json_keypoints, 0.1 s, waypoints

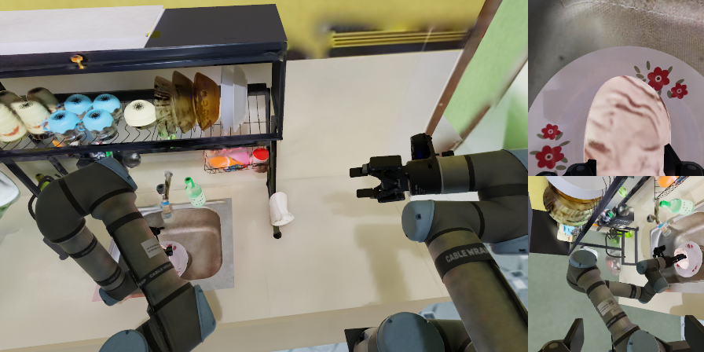R 287 -221 766, 26 90 -37, 5 -39 -92, 87. L 485 461 80, 25 7 -97, 27 -96 0, 55. Camera -124 -4 1261, 67 -2 -74, -6 -100 -3
{"right": {"points": [256.8, -328.4, 810.0, 284.7, -200.1, 815.5, 290.1, -241.9, 716.8]}, "left": {"points": [455.7, 453.1, 196.0, 495.2, 425.4, 80.0, 475.3, 497.4, 80.1]}}

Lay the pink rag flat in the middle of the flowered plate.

{"right": {"points": [257.0, -327.5, 810.5, 284.9, -199.0, 815.1, 289.8, -241.6, 716.4]}, "left": {"points": [454.7, 453.0, 165.0, 488.9, 444.8, 49.0, 479.7, 477.9, 49.0]}}
